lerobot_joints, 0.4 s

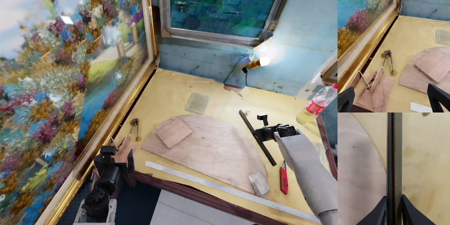R joints -11 -31 6 70 -9 -45 26, 647 -447 79, 52 11 -85, 22 -97 2, 19. L joints -30 4 2 -127 5 27 1, 451 234 261, 93 -4 -36, -4 -100 2, 90. Torso joints -165. Base. Camera 157 57 864, 63 -2 -77, -1 -100 2
{"right_j1.pos": -11.5, "right_j2.pos": -31.1, "right_j3.pos": 6.5, "right_j4.pos": 69.6, "right_j5.pos": -9.0, "right_j6.pos": -45.1, "right_j7.pos": 25.8, "right_grip.pos": 21, "left_j1.pos": -30.2, "left_j2.pos": 4.2, "left_j3.pos": 2.0, "left_j4.pos": -126.5, "left_j5.pos": 5.2, "left_j6.pos": 27.3, "left_j7.pos": 1.2, "left_grip.pos": 100, "t1.pos": -164.6, "forward.pos": 0.0, "left.pos": 0.0, "turn_left.pos": 0.0}

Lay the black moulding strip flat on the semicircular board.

{"right_j1.pos": -5.0, "right_j2.pos": -18.5, "right_j3.pos": 1.2, "right_j4.pos": 79.4, "right_j5.pos": -14.4, "right_j6.pos": -53.2, "right_j7.pos": 7.6, "right_grip.pos": 0, "left_j1.pos": -30.2, "left_j2.pos": 4.2, "left_j3.pos": 2.0, "left_j4.pos": -126.5, "left_j5.pos": 5.2, "left_j6.pos": 27.3, "left_j7.pos": 1.2, "left_grip.pos": 99, "t1.pos": -164.6, "forward.pos": -0.2, "left.pos": -0.1, "turn_left.pos": 0.0}
